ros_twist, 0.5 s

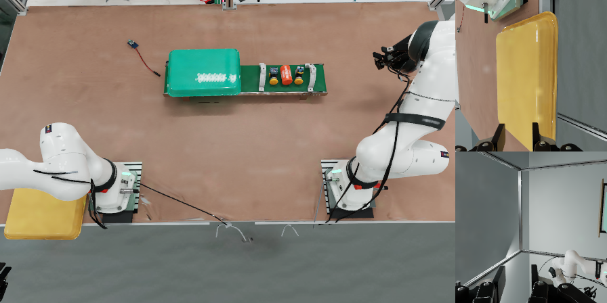R 427 -578 298, 2 93 38, 1 38 -93, 32. L -346 837 142, 82 -3 -57, -57 0 -82, 32. Camera -178 14 1068, 27 0 -96, -1 -100 -1

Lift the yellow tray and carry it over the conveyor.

right_twist: {linear: {x: 0.000, y: 0.000, z: 0.000}, angular: {x: 0.00, y: 0.00, z: 0.00}}
right_gripper: {position: 0.032}
left_twist: {linear: {x: 0.023, y: -0.007, z: -0.083}, angular: {x: -0.02, y: -0.43, z: -0.01}}
left_gripper: {position: 0.032}
